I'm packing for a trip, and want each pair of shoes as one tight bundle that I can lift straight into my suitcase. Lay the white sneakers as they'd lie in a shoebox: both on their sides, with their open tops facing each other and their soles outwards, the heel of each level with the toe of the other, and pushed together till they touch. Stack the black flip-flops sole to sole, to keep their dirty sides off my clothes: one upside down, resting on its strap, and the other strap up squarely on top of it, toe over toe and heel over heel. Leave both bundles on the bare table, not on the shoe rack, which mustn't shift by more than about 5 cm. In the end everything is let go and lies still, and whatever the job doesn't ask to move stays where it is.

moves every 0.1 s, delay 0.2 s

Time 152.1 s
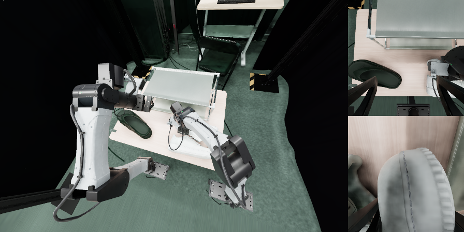C562 R495666311497599516526485595066 L448602322513587547597499475098

R489492491501500505490
R489492488500500505490
R489492486500500505490
R490492486500500505490
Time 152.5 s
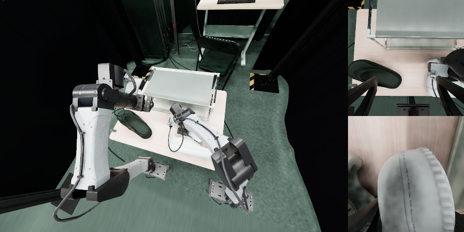C562 R495667310497598519526483595066 L448602322513587547597499475098

R491492489499501505490
R492492491499501504490
R493493491498501504490
R493493491498501504490
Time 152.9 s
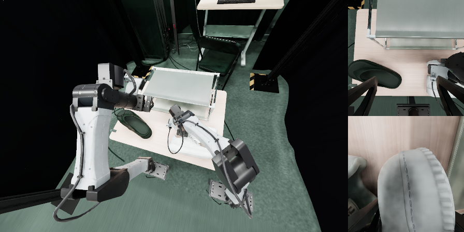C562 R494666309496598520526482595066 L448602322513587547597499475098

R493493491498501504490
R493493492498500504490
R495494494499500503490
R498496496
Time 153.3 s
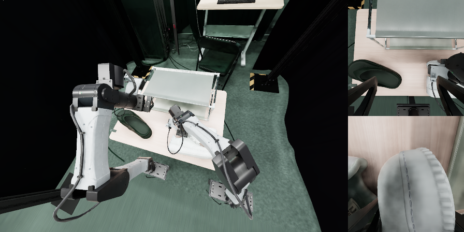C562 R493666308495598519527483595066 L448602322513587547597499475098

R500498498
hold
hold
hold
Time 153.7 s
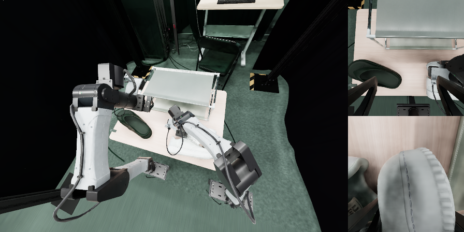C562 R492665307493598519527484595066 L448602322513587547597499475098

hold
R500501501500500500514
R500501501500500500514
R500501500499500500513
R501502500
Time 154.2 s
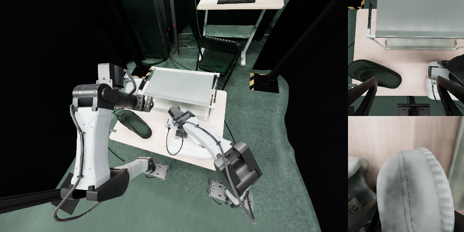C562 R492664307492598519528484595078 L448602322513587547597499475098

R501503501
R501503501
R501497500
R502492499
R503481498
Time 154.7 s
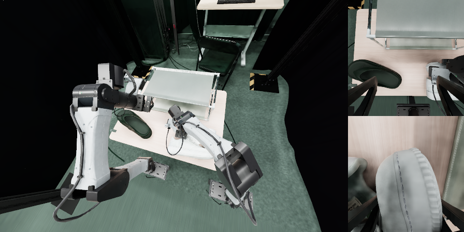C562 R492663306492598518528484595079 L448602322513587547597499475098

R504471497
R505461496
R506454496503500501500
R512449491504500501507
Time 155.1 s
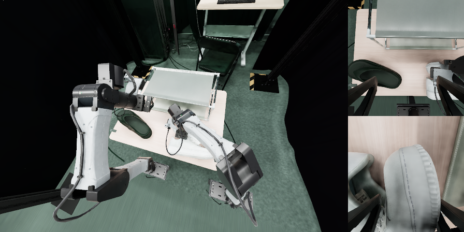C562 R493658304494599515528487595079 L448602322513587547597499475098

R517448486503500500507
R523445481502500500510
R525443479502500499506
R527443478502499499509
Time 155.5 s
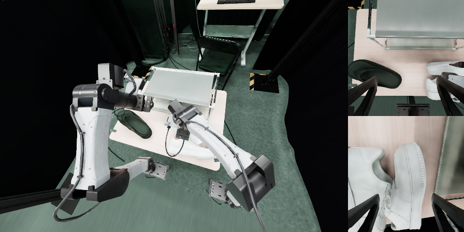C562 R496643300492598517528486595088 L448602322513587547597499475098

R529443476501499499507
R523462485
R516481493
R508497499
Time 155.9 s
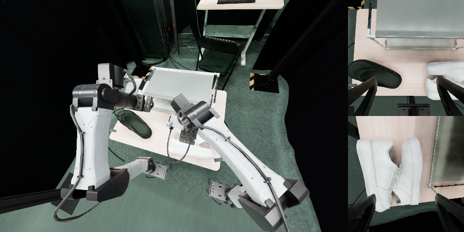C562 R502624292491598519527484595097 L448602322513587547597499475098

R504502505
R502501508
R501501509
R501501509
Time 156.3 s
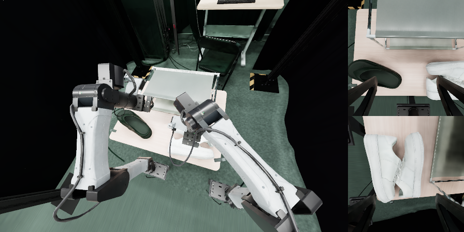C562 R505623290492598516526486595097 L448602322513587547597499475098

R500501508
R499501506
R499501505
R499501504
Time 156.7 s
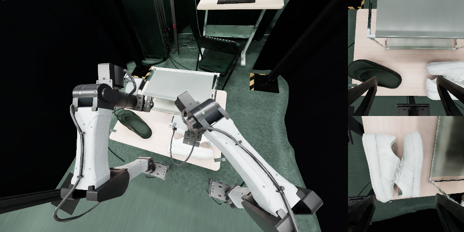C562 R505623291492598517526486595097 L448602322513587547597499475098

R500501503
hold
hold
hold
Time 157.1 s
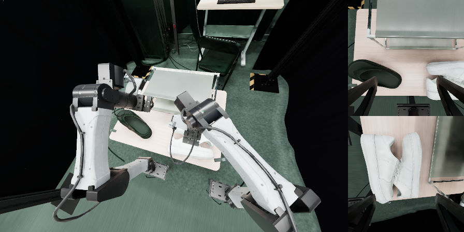C562 R505624291492598517526485595097 L448602322513587547597499475098

hold
hold
hold
hold
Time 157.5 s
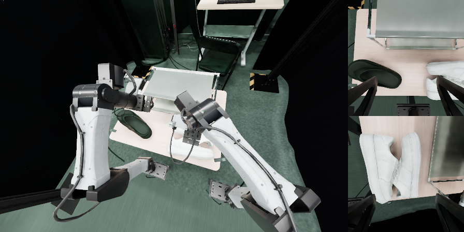C562 R505623292493598518526485595097 L448602322513587547597499475098

hold
hold
hold
hold
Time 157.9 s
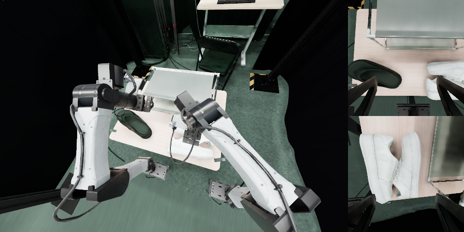C562 R505623292493598518526485595097 L448602322513587547597499475098

hold
hold
hold
hold
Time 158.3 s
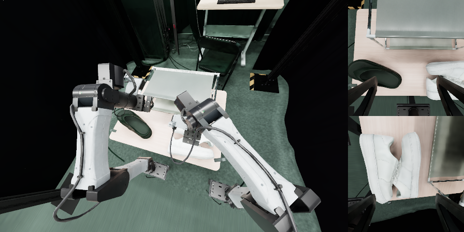C562 R505623292493598518526485595097 L448602322513587547597499475098

hold
hold
hold
hold
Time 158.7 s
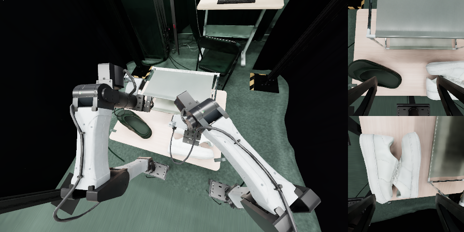C562 R505623292493598518526485595097 L448602322513587547597499475098

done
